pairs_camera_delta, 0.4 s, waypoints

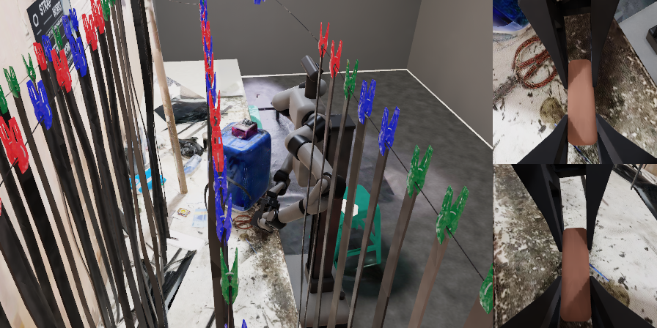R 78 254 1957, -31 79 -54, -95 -30 11, 23. L 68 270 1912, -7 28 96, 91 41 -5, 23. Camera 1405, 0 -83 -56

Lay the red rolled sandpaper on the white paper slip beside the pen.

R: position x=+0 y=+0 z=+0 rotation rx=+0.0 ry=+0.1 rz=-0.1 grip=+20 | L: position x=+0 y=+0 z=+0 rotation rx=+0.0 ry=+0.1 rz=-0.1 grip=-23
